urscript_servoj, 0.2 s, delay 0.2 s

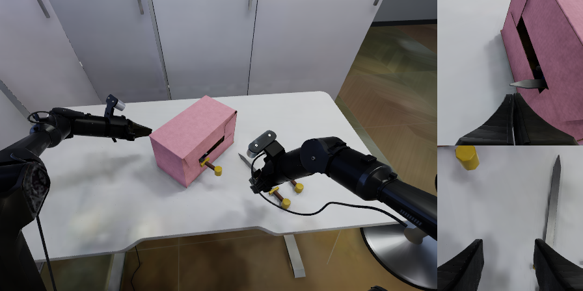R joints 19 79 -52 17 40 -29, 300 -139 111, 39 30 -87, 62 -79 0, 41. L joints 9 123 -93 -67 66 84, 494 180 105, 34 -77 -55, -78 -55 29, 0. Camera -15 -10 607, 65 -5 -76, -7 -100 0
servoj([0.3287, 1.3756, -0.9085, 0.2940, 0.6952, -0.5140]) # right
rq_move(150) # right
servoj([0.1556, 2.1396, -1.6257, -1.1715, 1.1555, 1.4670]) # left
rq_move(255) # left

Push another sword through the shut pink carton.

servoj([0.0207, 1.1347, -0.6947, 0.3565, 0.8032, -0.6923]) # right
rq_move(148) # right
